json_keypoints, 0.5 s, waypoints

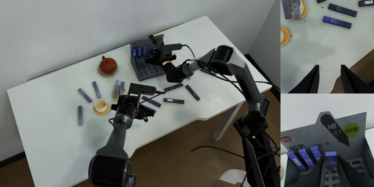R 518 -111 107, 96 -6 -28, -12 -97 -21, 17. L 225 146 166, 29 -22 -93, -61 -79 -1, 31. Camera -250 365 1123, 48 -25 -84, -46 -89 0
{"right": {"points": [403.1, -103.5, 140.2, 520.5, -93.0, 110.9, 515.8, -129.1, 103.0]}, "left": {"points": [189.3, 171.8, 277.7, 209.1, 125.9, 165.7, 240.1, 165.8, 166.2]}}

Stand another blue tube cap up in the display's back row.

{"right": {"points": [406.4, -106.4, 146.4, 523.3, -104.8, 117.1, 520.0, -126.8, 111.7]}, "left": {"points": [189.6, 172.0, 278.1, 209.2, 125.7, 166.2, 240.5, 165.9, 166.6]}}
